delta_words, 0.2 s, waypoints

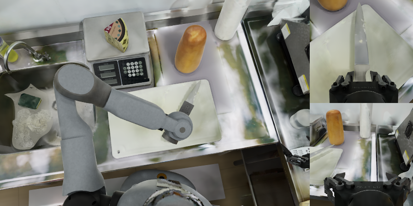R 517 929 154, -22 57 79, 96 0 27, 102. L 113 1089 265, 14 95 29, 87 3 -49, 43. Camera 1405, 0 95 31, 100 0 0

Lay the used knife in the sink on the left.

L left 136 up 29 near 27 tipnear 7 cw 12 tipleft 7 close 43
